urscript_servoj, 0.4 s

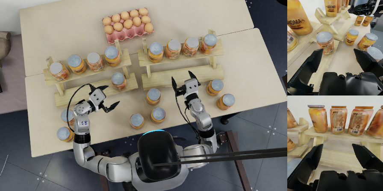R joints -18 -29 -16 -38 43 55 -8, 345 -177 150, 96 18 -20, 18 -98 -1, 74. L joints -35 50 4 -9 -26 41 -63, 315 133 141, 41 -81 -42, -89 -45 0, 81. Camera 12 48 1270, 24 -4 -97, -17 -99 0
servoj([-0.3176, -0.5026, -0.2832, -0.6676, 0.7454, 0.9667, -0.1479]) # right
rq_move(23) # right
servoj([-0.6165, 0.8673, 0.0681, -0.1498, -0.4554, 0.7148, -1.0943]) # left
rq_move(2) # left

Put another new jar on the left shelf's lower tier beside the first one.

rq_move(24) # right
servoj([-0.5033, 0.9119, 0.0647, -0.2785, -0.4793, 0.6562, -1.2030]) # left
rq_move(0) # left
